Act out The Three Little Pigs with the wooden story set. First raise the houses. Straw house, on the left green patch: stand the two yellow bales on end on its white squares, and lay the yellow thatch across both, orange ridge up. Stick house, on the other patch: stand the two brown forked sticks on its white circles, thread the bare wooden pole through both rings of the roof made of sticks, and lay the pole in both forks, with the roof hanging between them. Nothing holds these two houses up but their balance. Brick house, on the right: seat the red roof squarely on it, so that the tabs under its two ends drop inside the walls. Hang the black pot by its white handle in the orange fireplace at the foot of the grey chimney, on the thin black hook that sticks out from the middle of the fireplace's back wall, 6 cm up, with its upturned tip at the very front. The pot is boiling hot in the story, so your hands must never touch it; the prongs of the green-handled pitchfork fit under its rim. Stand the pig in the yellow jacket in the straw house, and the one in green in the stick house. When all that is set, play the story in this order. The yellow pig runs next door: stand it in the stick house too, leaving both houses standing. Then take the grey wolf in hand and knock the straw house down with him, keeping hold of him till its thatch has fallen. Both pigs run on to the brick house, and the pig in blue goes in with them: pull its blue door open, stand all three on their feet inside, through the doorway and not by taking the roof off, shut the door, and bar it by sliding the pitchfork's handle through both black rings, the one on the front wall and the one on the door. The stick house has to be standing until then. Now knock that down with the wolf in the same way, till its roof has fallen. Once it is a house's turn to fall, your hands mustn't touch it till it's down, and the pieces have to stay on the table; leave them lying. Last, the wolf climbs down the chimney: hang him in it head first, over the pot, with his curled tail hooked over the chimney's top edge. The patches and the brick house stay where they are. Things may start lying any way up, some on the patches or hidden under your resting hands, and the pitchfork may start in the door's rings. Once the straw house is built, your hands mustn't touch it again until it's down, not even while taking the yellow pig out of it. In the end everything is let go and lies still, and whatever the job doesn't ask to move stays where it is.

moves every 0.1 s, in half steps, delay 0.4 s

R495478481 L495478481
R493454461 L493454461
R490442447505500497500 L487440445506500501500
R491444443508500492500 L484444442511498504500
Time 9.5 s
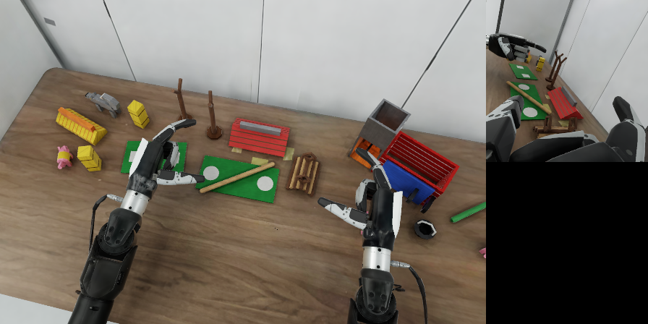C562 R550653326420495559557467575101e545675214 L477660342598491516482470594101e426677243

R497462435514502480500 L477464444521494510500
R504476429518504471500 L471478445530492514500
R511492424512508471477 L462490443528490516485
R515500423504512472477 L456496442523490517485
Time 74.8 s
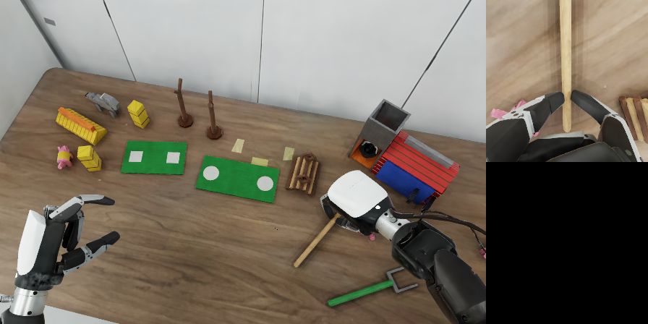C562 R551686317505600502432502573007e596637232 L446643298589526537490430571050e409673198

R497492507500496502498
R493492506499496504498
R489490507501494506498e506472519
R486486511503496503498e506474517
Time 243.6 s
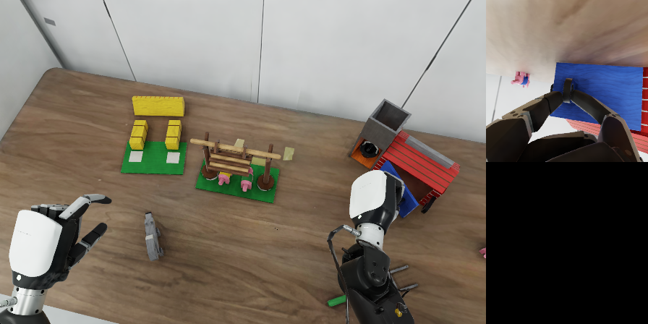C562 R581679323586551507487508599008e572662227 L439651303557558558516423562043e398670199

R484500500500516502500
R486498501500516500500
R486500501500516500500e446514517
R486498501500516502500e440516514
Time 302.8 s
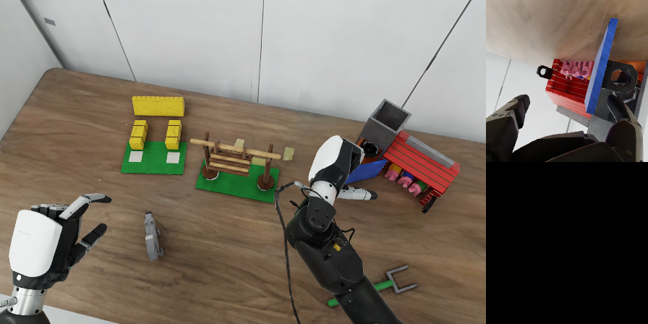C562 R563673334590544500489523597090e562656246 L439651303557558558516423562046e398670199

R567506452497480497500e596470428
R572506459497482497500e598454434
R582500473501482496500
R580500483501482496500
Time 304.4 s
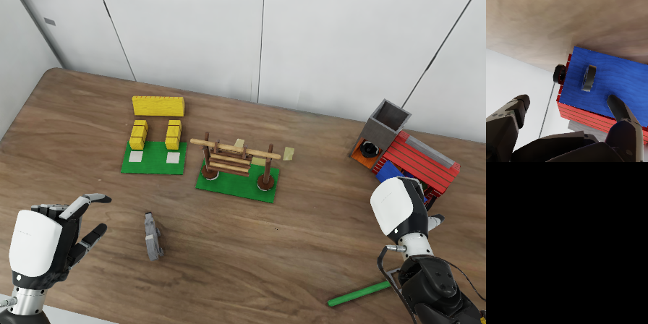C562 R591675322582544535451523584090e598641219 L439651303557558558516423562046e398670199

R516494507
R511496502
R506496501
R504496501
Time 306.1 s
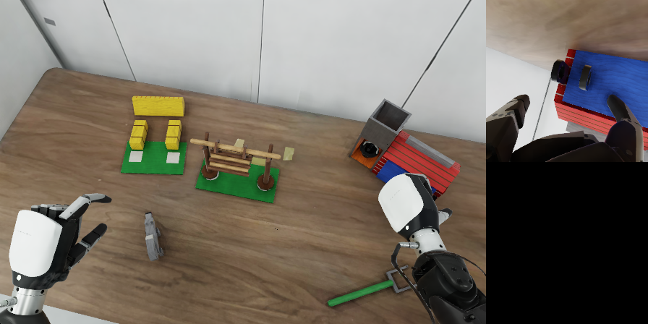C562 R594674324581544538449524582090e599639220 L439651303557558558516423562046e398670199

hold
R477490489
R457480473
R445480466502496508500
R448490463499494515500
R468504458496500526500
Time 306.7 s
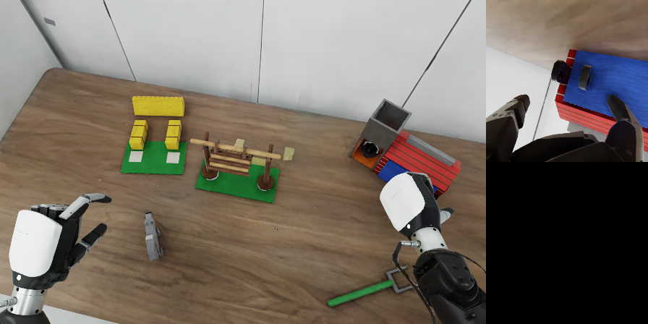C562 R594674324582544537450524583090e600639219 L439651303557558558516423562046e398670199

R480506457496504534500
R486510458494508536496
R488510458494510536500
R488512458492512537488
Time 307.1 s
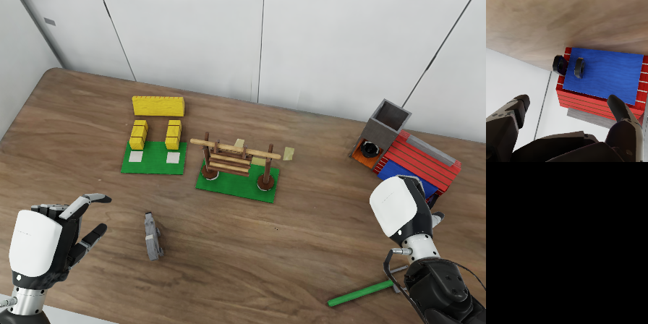C562 R585670318576552539446518582090e600639216 L439651303557558558516423562046e398670199

R490514455490512537489
R490514455488512536485
R492514455487512534490
R490514455487514534485
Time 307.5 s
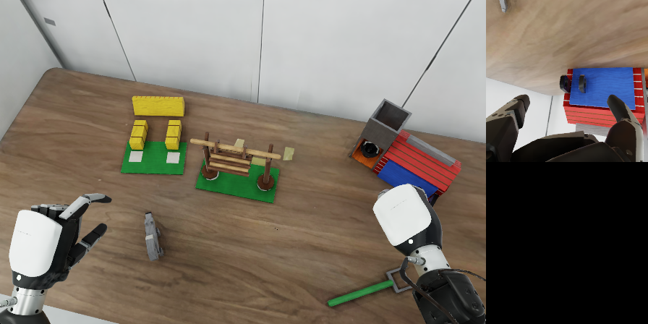C562 R582671311562572531448508585086e601639211 L439651303557558558516423562046e398670199

R490516455485514534490
R488516456485514534485
R489516453485514532490
R487516454483514533485
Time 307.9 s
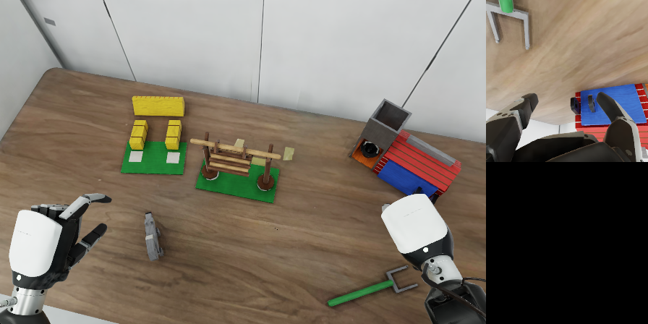C562 R580673304544587521454502589064e602640206 L439651303557558558516423562046e398670199

R487518452483514533490
R487516454483514531492
R488518456482512529500
R493514469488508519500
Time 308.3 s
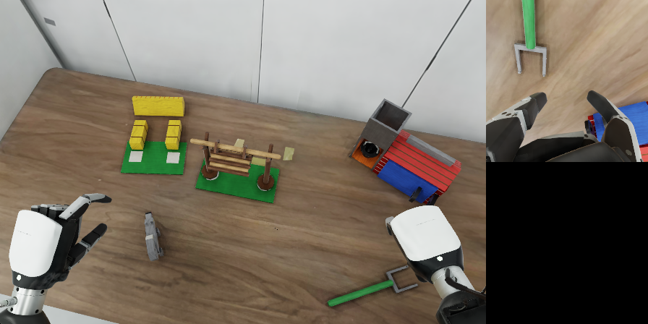C562 R577675297523597508462501593042e602640201 L439651303557558558516423562046e398670199

R494512475490506517500
R492514473488506517500
R494514475489508515500
R495512479491506512500e489516486
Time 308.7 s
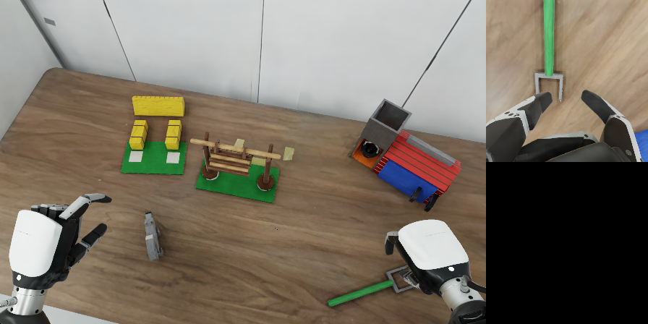C562 R575677290504600497469504595034e602640198 L439651303557558558516423562046e398670199

R494510483494504510500e489516490
R491512486494502510500
R488514482493504512500
R490514482491504514500
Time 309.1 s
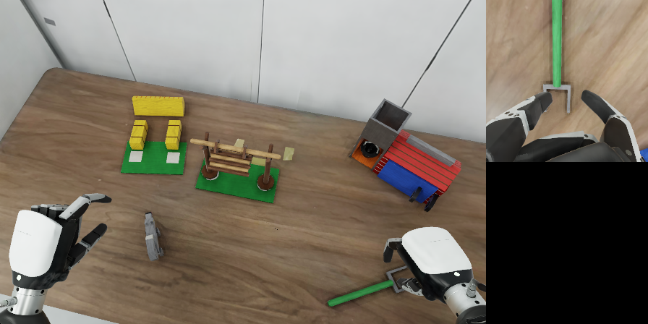C562 R575678287494599491473507596034e601640196 L439651303557558558516423562046e398670199

R490514484493504512500
R495512489495502505500
R494508491
R494506493e493510496
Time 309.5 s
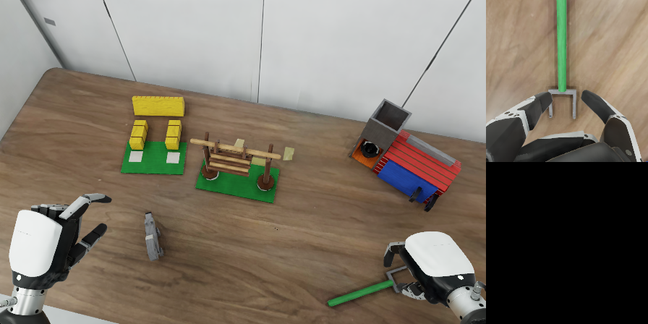C562 R573679285486598488475508596034e601642194 L439651303557558558516423562046e398670199

R494504493e493510496
R492504494
R492506494
R495504495
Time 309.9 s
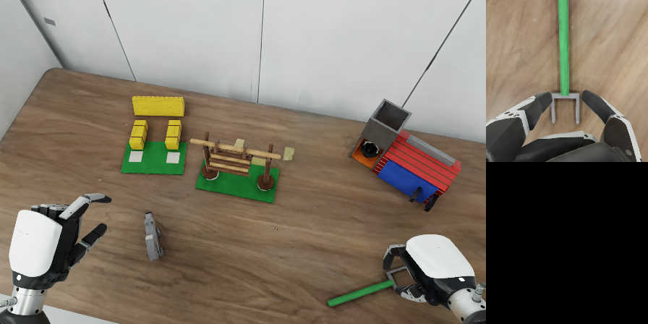C562 R574680285484598487476509597034e600642194 L439651303557558558516423562046e398670199

R497502497
hold
hold
hold
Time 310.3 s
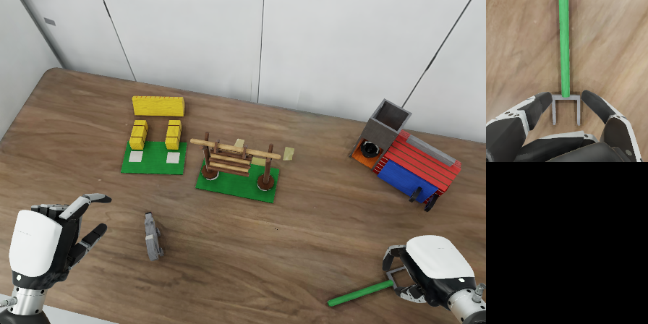C562 R573680284484598486476509597034e599643194 L439651303557558558516423562046e398670199

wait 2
R498516499504500501500
R497530495507498503500
R494532493505498505500
R498530492
R499524496504500501500
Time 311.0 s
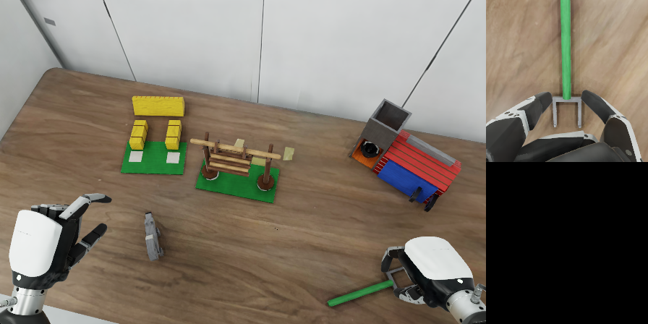C562 R573681284484598487475509597034e599644193 L439651303557558558516423562046e398670199

R497520497
R497520495503500503500
R497518497
R500512498
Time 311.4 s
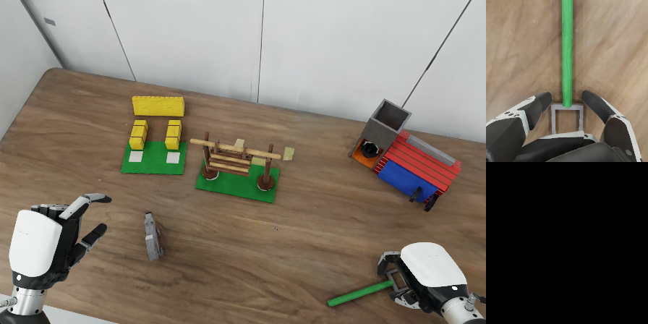C562 R572686283483598491474505596034e597646190 L439651303557558558516423562046e398670199

R500510500502500501485
R500510502502500501485
R502510501
R500506502
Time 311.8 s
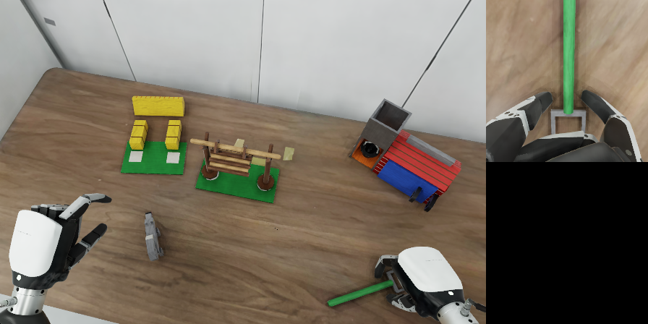C562 R572689282482598491474504596034e596647189 L439651303557558558516423562046e398670199

R502506501500502500485
R502508501500502500484
R500506502500500500494
R500506500500500500494
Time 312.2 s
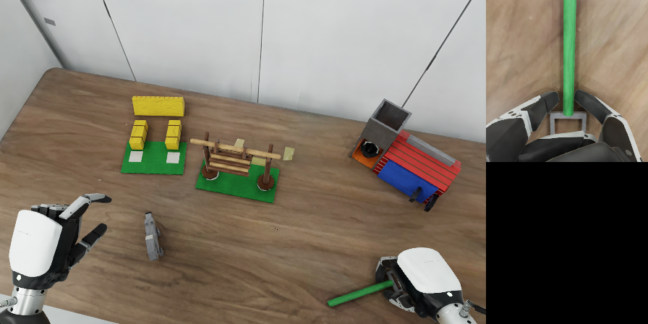C562 R572690282482598492473503596017e595648188 L439651303557558558516423562046e398670199

R502506500500500500494
R502504500
R501504498
R501504498
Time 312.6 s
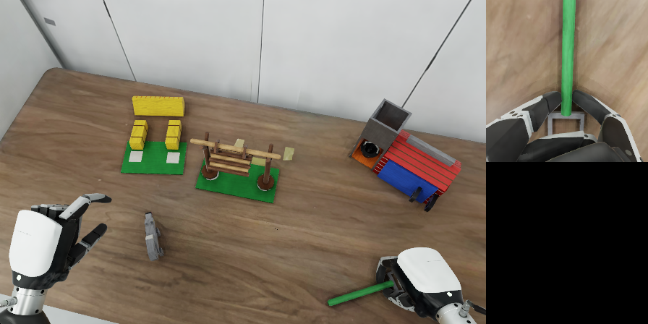C562 R572690283482598493473502596011e595648188 L439651303557558558516423562046e398670199

R501504498
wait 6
R501484498
R500462498
R504452501499504502494
R508446508503506505494
R533452517504518507494
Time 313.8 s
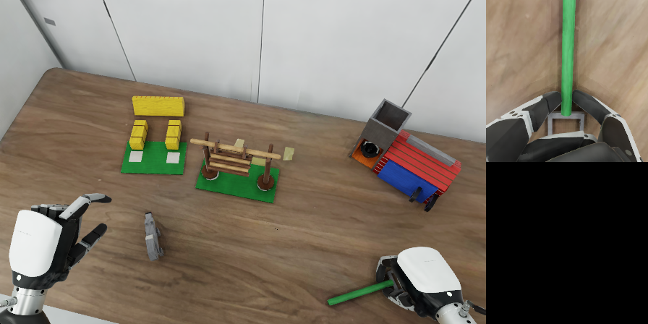C562 R572690282481598492474503596011e595647188 L439651303557558558516423562046e398670199

R554458520504526507494
R569468525504530501494
R575476524505530497494
R560480521505524497494
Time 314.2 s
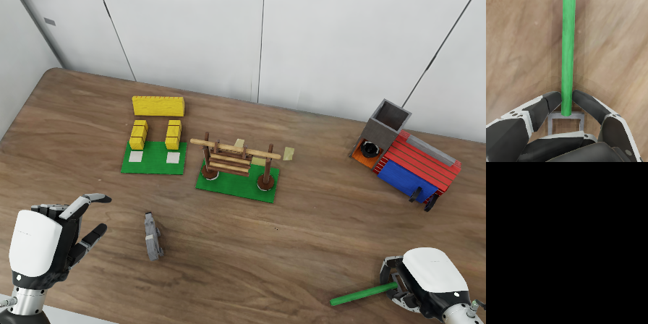C562 R574685282477597491479504598011e597646188 L439651303557558558516423562046e398670199

R562480520505522495494
R569480523504524491494e490516517
R567482523504524491494e486522520
R562480529507524494494
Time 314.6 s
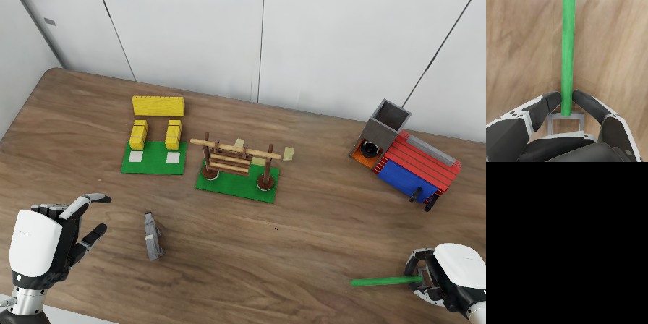C562 R587683285476597496499504600011e597646189 L439651303557558558516423562046e398670199

R564484526507524494494
R561484523506522492494
R563482524506524492494e479526534
R566482530506526492494e473534541
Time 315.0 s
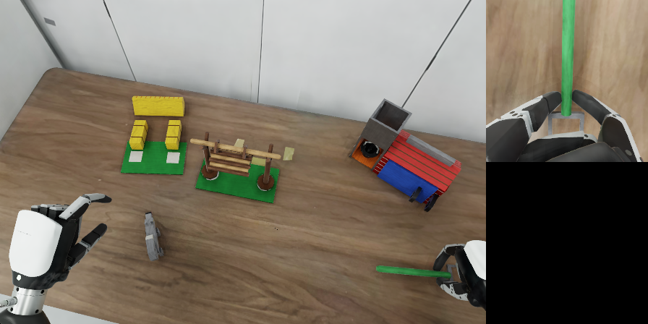C562 R602682288484599500517503599011e595648191 L439651303557558558516423562046e398670199

R552484529508522498494
R548484530508522498494
R551484527505524497494
R549482526506522499494e476522549
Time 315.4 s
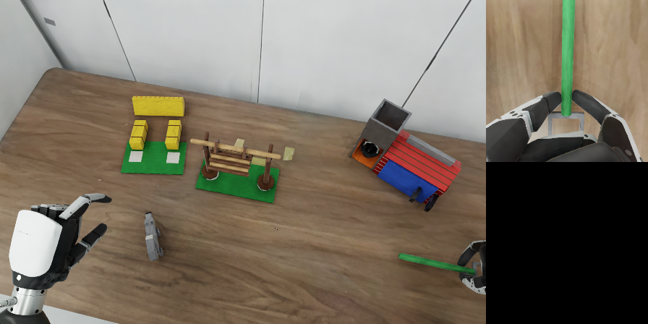C562 R615682290490600502532501595011e594650195 L439651303557558558516423562046e398670199

R532482523506514499494e471526544
R518486527510512506494
R516486525508512506494
R520484522507514504494
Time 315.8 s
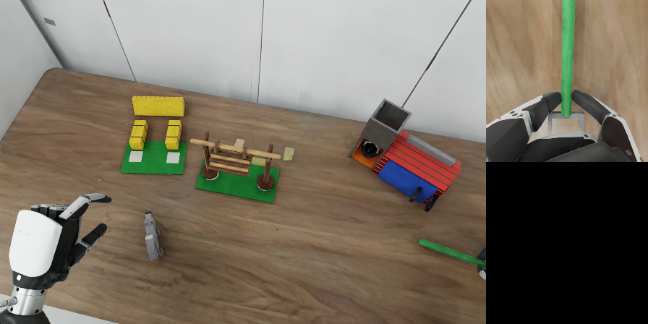C562 R626682293495600503546499589011e591653202 L439651303557558558516423562046e398670199

R519482520507512504494e475514543
R515484519505510505494e470518546
R507486521508508506494
R503484524509510510494
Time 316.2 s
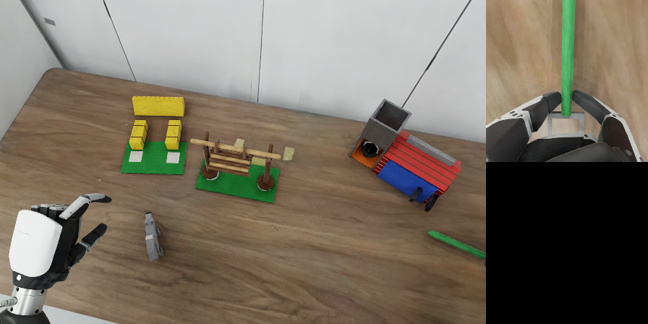C562 R630683295492600506554499584011e587656208 L439651303557558558516423562046e398670199

R505484523509512514494
R505484519509510512494e479506542
R504482516507504504494e479506532
R495484515507500504494
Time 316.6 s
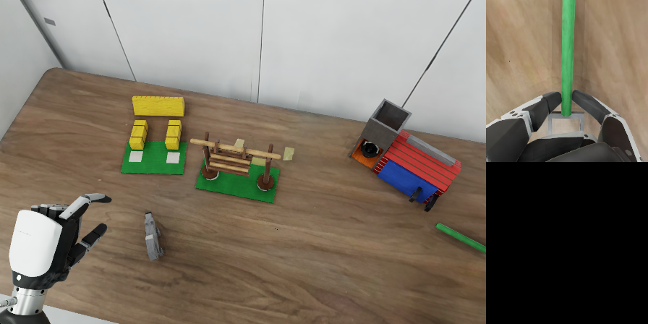C562 R632683297489599507559501581011e583658215 L439651303557558558516423562046e398670199

R498484511
R503484505
R503484505
R503488505
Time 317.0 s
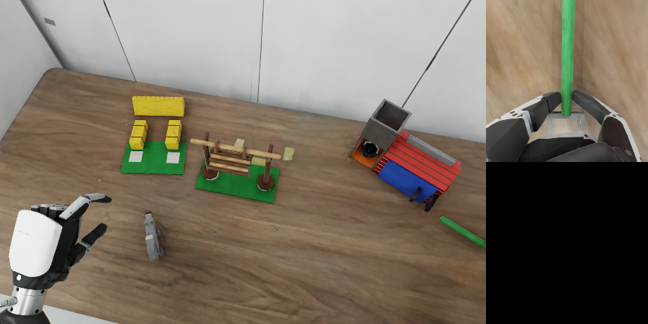C562 R632683299484598509562503578011e581659219 L439651303557558558516423562046e398670199

R501490504
R499494502
hold
hold
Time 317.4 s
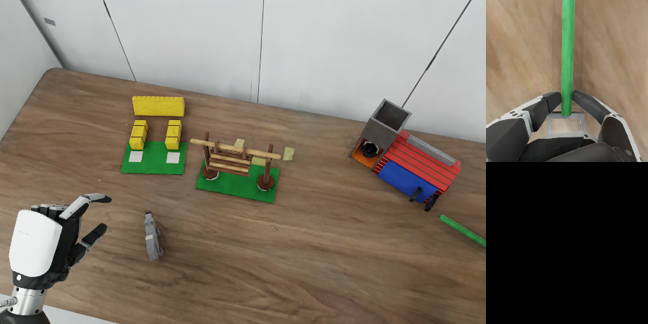C562 R633682299484598510563502578011e581659219 L439651303557558558516423562046e398670199

hold
hold
R495500505
R492498508
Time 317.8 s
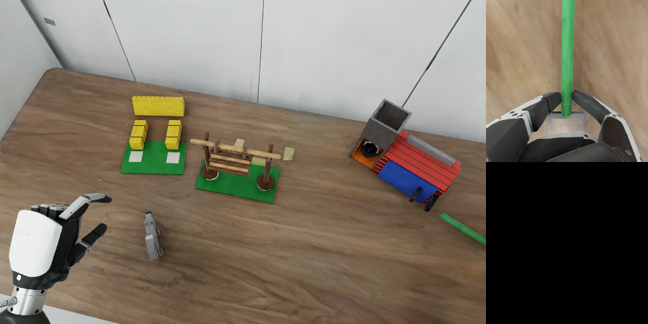C562 R632682300484598511563502578011e581659220 L439651303557558558516423562046e398670199

R490498511
R489498513502502500494e475510524
R488500511e471510527
R483500516
R490498511
R499498504
hold
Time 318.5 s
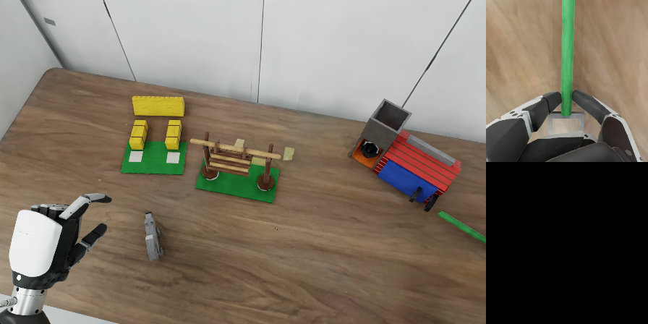C562 R631681301484598511563501578011e579660222 L439651303557558558516423562047e398670199

hold
hold
R496502501
R489502507
